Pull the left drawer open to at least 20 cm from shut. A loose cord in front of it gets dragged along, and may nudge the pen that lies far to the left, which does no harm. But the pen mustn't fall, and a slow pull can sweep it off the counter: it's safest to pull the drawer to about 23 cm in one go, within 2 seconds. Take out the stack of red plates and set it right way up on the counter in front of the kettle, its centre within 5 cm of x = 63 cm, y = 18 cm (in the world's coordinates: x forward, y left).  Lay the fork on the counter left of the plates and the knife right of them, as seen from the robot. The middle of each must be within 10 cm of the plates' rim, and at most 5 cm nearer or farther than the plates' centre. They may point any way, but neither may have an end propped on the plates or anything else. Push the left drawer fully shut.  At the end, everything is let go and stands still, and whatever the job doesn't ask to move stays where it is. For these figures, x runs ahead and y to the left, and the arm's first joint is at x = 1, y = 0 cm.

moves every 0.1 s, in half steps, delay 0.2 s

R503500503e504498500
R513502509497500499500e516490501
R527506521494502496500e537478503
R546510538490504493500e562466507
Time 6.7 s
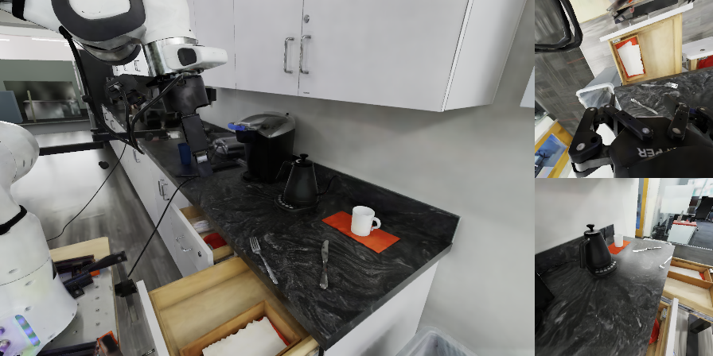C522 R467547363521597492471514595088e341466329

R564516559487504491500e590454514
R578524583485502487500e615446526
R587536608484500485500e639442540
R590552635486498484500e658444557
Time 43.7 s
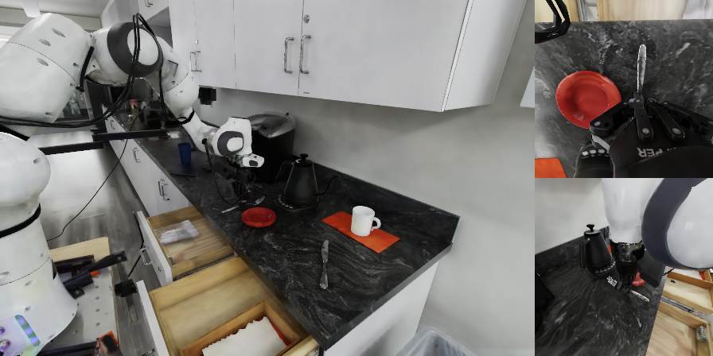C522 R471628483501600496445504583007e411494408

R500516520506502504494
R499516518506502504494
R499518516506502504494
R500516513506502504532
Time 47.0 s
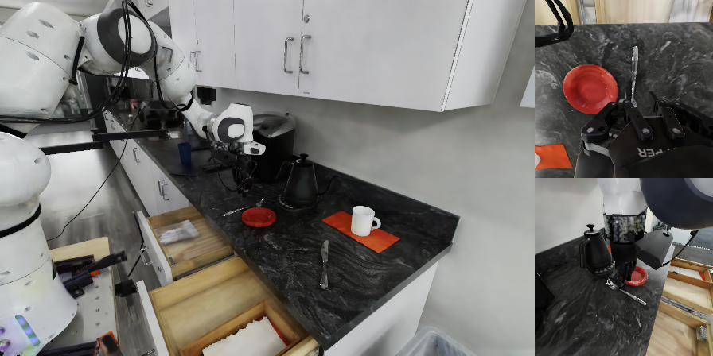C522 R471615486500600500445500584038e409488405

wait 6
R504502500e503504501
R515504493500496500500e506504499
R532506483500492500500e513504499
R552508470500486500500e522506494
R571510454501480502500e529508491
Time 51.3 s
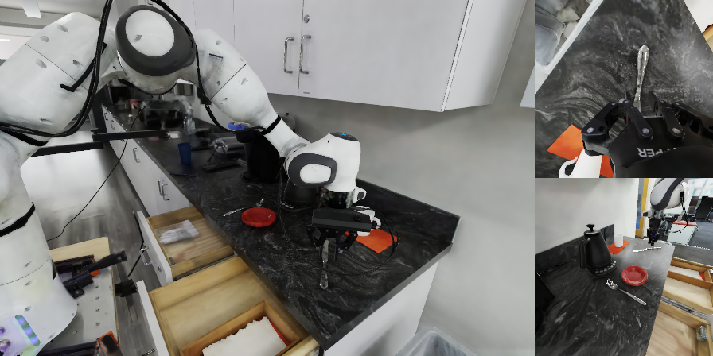C522 R540623401500600500402500517038e440495384

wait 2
R495520504500506500500
R489542509500510500500
R487556510500510500500
R489562509500510500500
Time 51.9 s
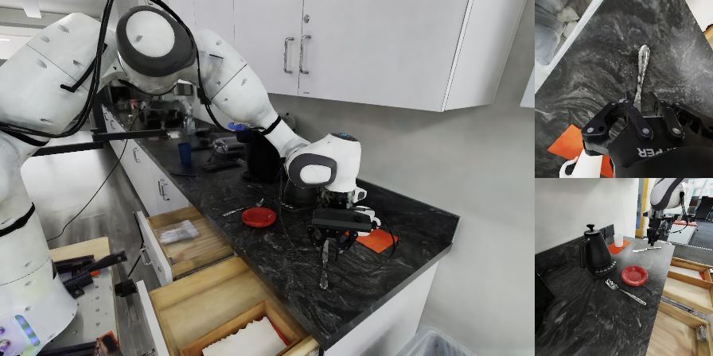C522 R540624401500600500402500518038e441496384

R493544508497508499500
R497526508499508498500
R502508508499506498500
R502500510500506500500
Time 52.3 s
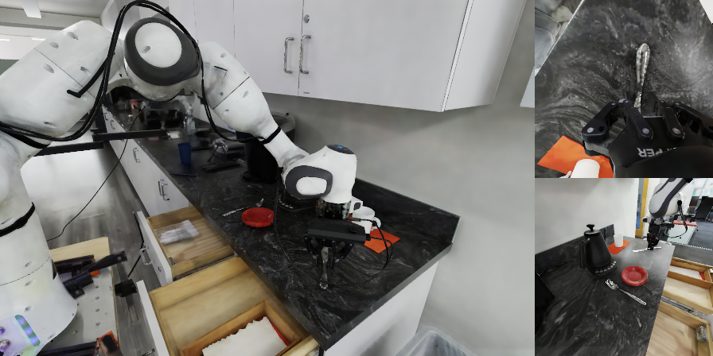C522 R539632401499600500402499520038e442499385

R501500511
R500502509
R496502506500504500462
R497504503500502500462
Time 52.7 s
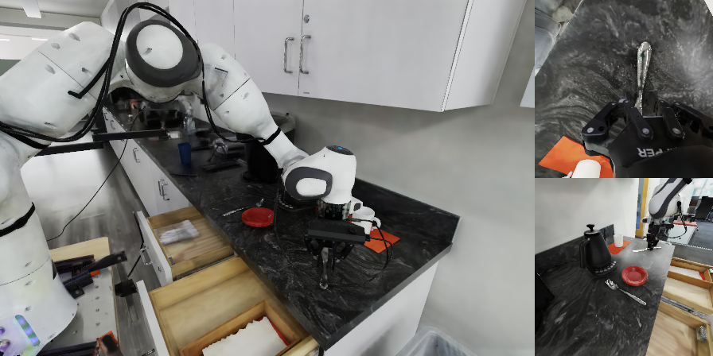C522 R539631402500600500402500522036e442500385

R498502501498502501466
R499502498498500501476
R498502496498500501485
R498502496498500501490
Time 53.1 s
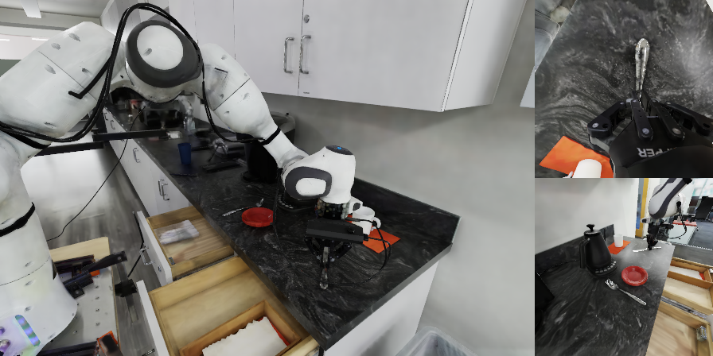C522 R539631403500600500403500523011e442500386

R498502496498498501490
R498502496498498501490
hold
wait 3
R499462498
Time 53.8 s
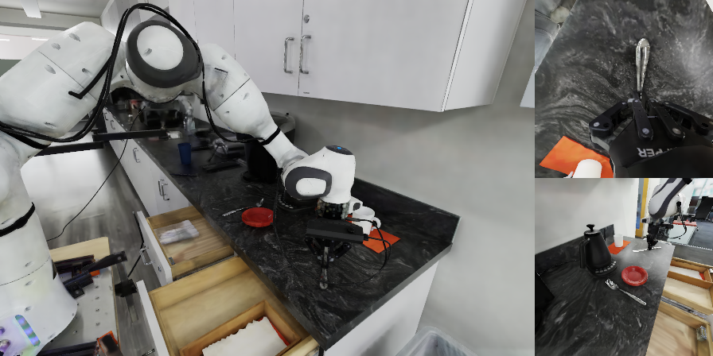C522 R539631403500600500403500522011e442500385

R499422498
R497422499
R496430502
R492450502
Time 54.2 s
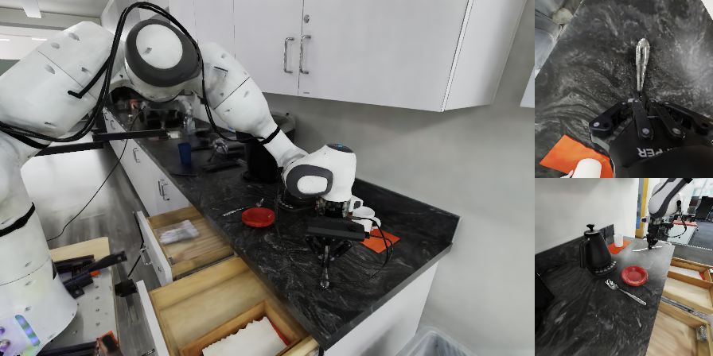C522 R540628402500600499402500521011e442499385

R489470501
R487478500
R486480498
R488480499
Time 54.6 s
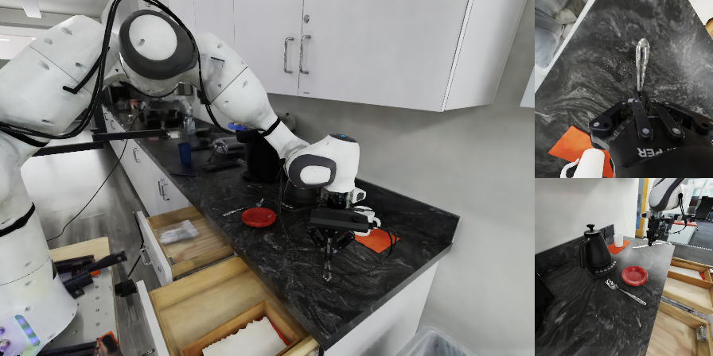C522 R540624403500600499402500521011e440496384

R488482499
R490488498
R495494498
hold
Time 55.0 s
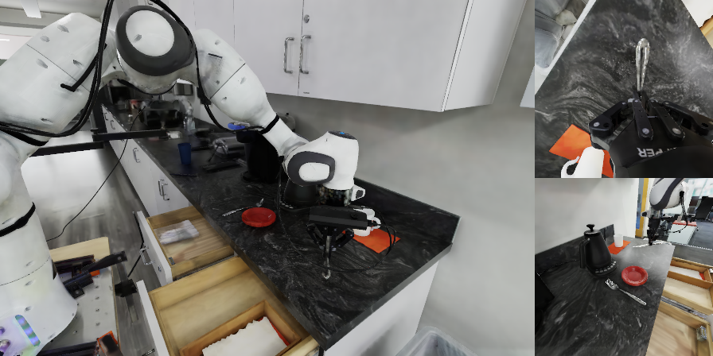C522 R539622403500600499402500522011e439495384

hold
R503504501
R503504503
R503502503
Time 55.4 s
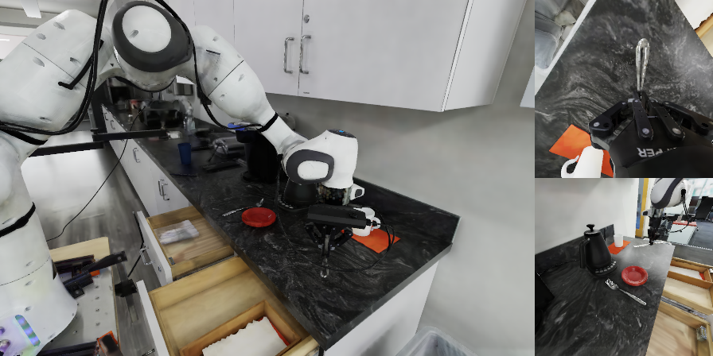C522 R538621402499600499403499522011e439494385

R503502503
R505502502
R505502502
R505502502
R505502502
R483502521501512497490
R460502543501524497490
R448502555501530497490
R433498564502536499490
R426494565502540499490
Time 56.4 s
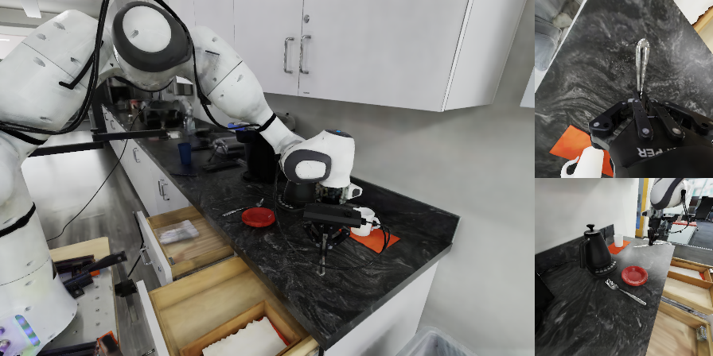C522 R534622408499600498405500531011e436493387

R430490554504540498490
R429488552504540498490
R428488553504542498490
R432490549504540498490
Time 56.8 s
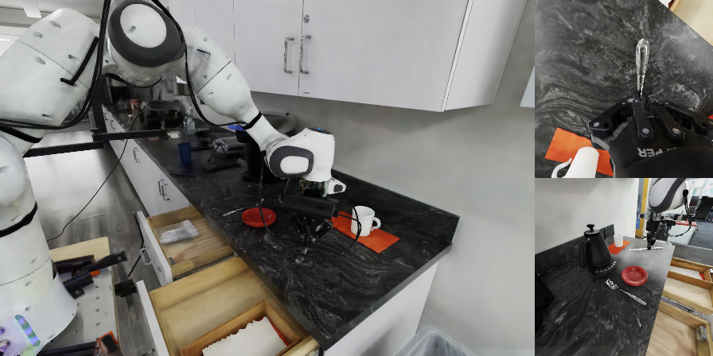C522 R524622418499600498412500548010e430491392

R432490553503540497490
R428490555503542497490
R433490551504540498490
R430492554504540498490
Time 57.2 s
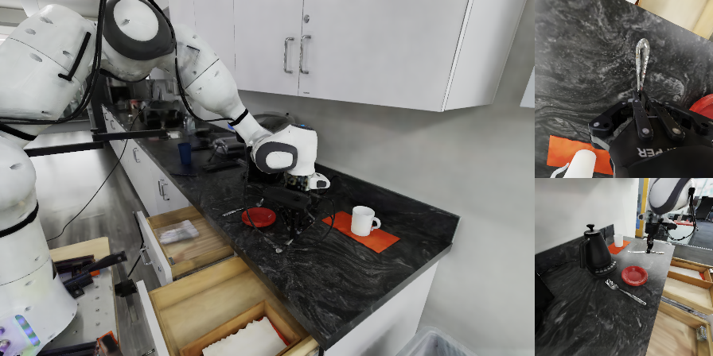C522 R515622426499600498421500562010e424489395

R430492554504540498490
R434494552504538498490
R444520546504534498490
R453546537504532498490
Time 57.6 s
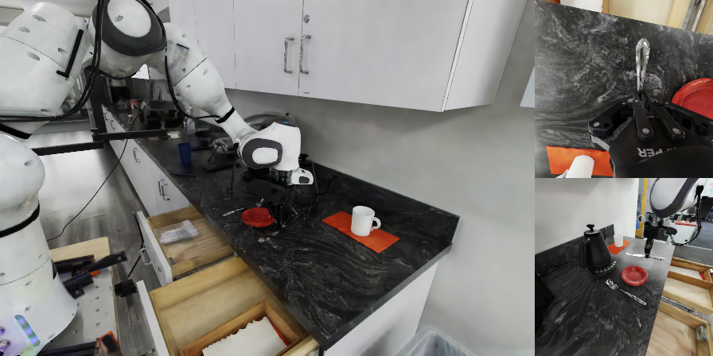C522 R504622436499600498435501576010e418488399

R472546520503524497490
R488550508503516497490
R501546502501510497490
R505532502504506498490
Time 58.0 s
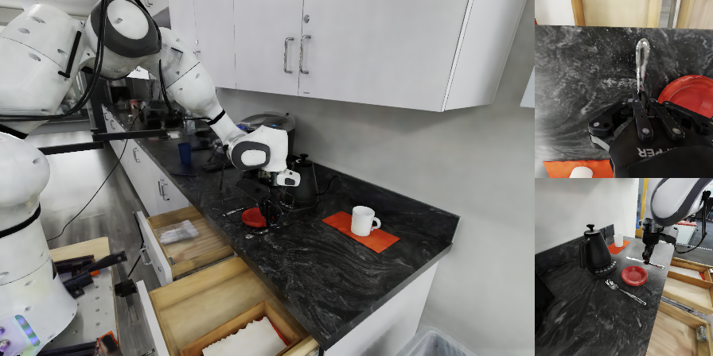C522 R498628440499600498443501582010e415489402

R506520504504506498490
R508512507504504498490
R509508509
R509506509
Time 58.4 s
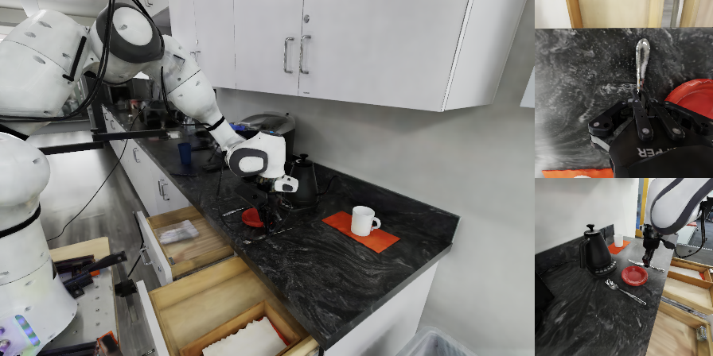C522 R498630439499600498444501583010e415491403

R509506509
R506506508504504498528
R505506506502502499528
R504504505502502499526
R503504503500500500517
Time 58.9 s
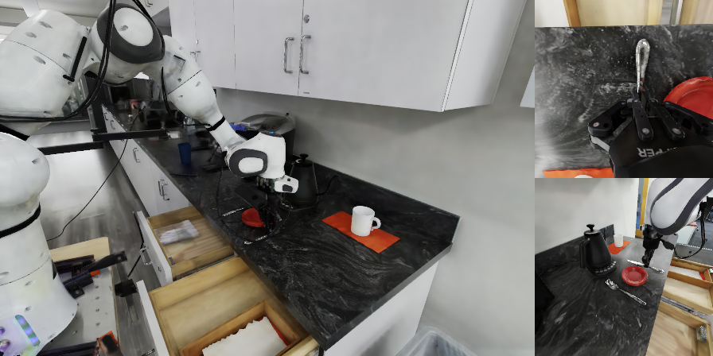C522 R499631440500600499445500584021e416491403

R503502501500500500508
hold
hold
hold
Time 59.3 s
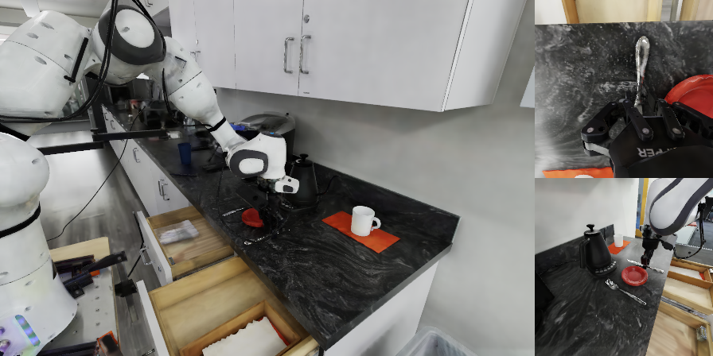C522 R499631440500600500445500584038e416490403

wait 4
R497462499
R497424499
R497390497
R490364493
R482392490
R477430484
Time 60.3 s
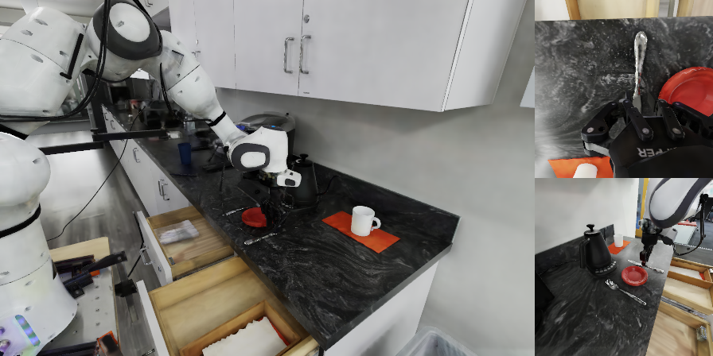C522 R502621442502600501446500584038e414488401

R474468477495500504500
R474490472493498503500
R477496473493498503500
R478494477493498503500
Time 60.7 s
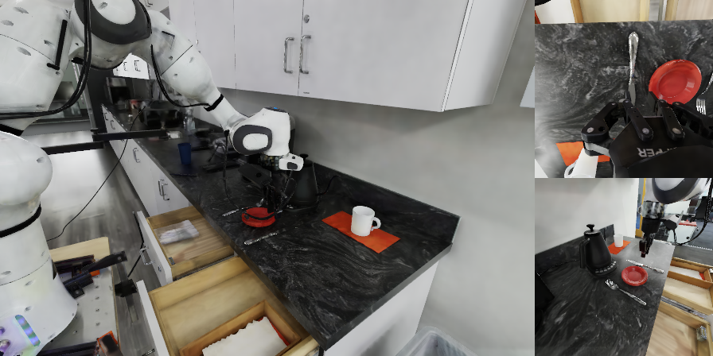C522 R502613443501600503446498584038e412482398

R482490484
R489488490
R493488494
R497492497
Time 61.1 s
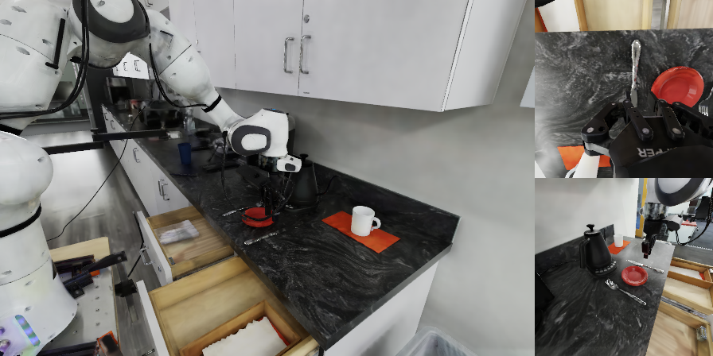C522 R499613440500600499445500584038e411482398

hold
hold
R503504503
R503504503
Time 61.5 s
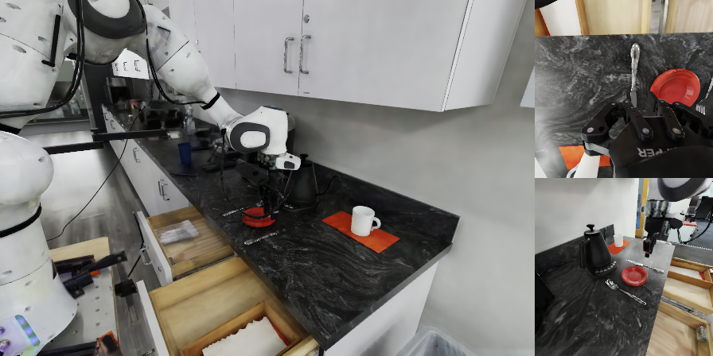C522 R499612440499600500445500584038e410480397

R503504503
R503504503
R503504503
R503504503
R503504503
R503504503
R502504504e500504504
R496506506499500498500e497502503
R488508508497502497500e495502504
R479510512494504496500e491500504
R469512514490504493500e486498504
R460516518490504492500e482496504
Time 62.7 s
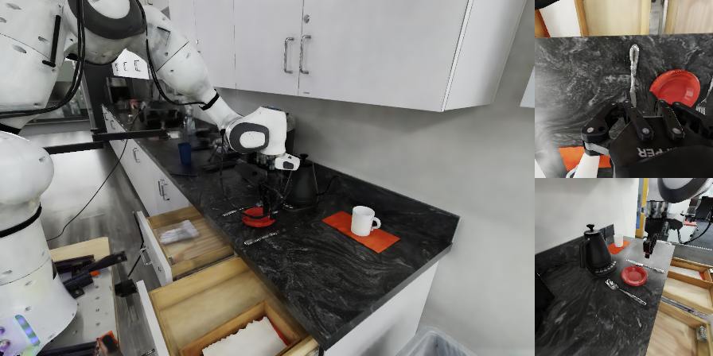C522 R497613440499600498446501584038e410481397

R450518521489506490500e478492504
R442518522490506487500e472490502
R432518525491506484500e470486501
R425516528492506484500e468484497
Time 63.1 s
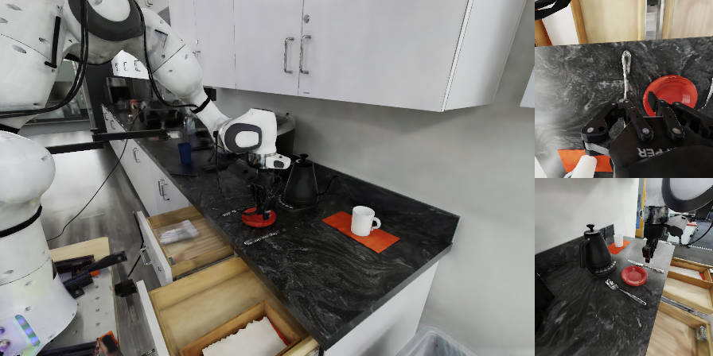C522 R490615444503600490448510585038e407481399

R416514532494504483500e464480494
R406510534496504482500e463476491
R398508536501502482500e461474487
R390506537502502481500e462472484
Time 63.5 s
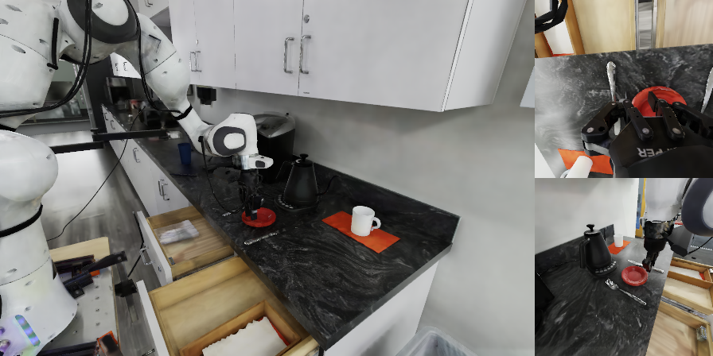C522 R479620450511598484451520585038e402481401

R381506537507500481500e461470483
R374504538510500482500e460470481
R365504536513498485500e460470479
R359504534514498487500e461470478
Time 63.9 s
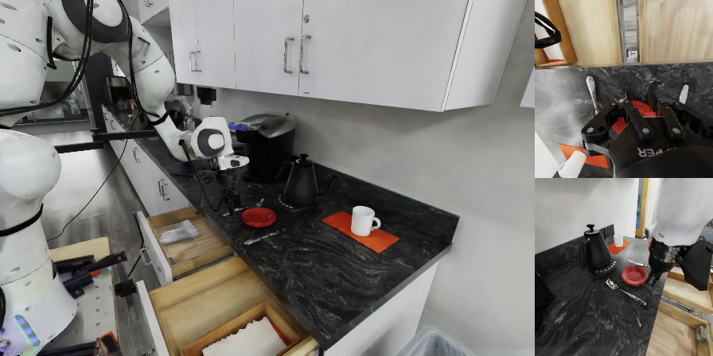C522 R463623457522596483453526585038e396479401

R352504528517496490500e463472477
R348504524519494493500e462472475
R345504516520494495500e464472475
R343502508520494500500e466472474
